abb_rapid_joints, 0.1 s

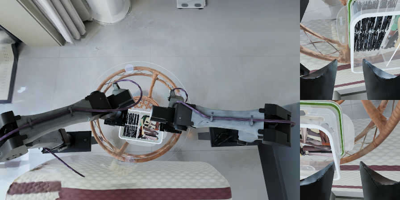R joints 77 99 69 -54 0 88, 34 -72 76, 1 10 -100, -18 -98 -10, 42. L joints -66 90 60 -55 5 -56, 66 144 83, -5 -11 -99, -18 -98 12, 42. Camera 4 7 873, 21 -1 -98, -4 -100 0
T_ROB_R: MoveAbsJ [77.5,99.4,68.7,-53.7,-0.5,87.9], vmax, fine, tool0;
T_ROB_R: g_MoveTo 41.5;
T_ROB_L: MoveAbsJ [-65.9,89.8,59.7,-55.2,5.4,-55.7], vmax, fine, tool0;
T_ROB_L: g_MoveTo 42.2;

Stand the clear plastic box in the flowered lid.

T_ROB_R: MoveAbsJ [77.3,94.4,75.3,-62.6,-0.4,87.6], vmax, fine, tool0;
T_ROB_R: g_MoveTo 42.3;
T_ROB_L: MoveAbsJ [-63.3,84.7,65.3,-64.2,6.0,-52.7], vmax, fine, tool0;
T_ROB_L: g_MoveTo 41.8;
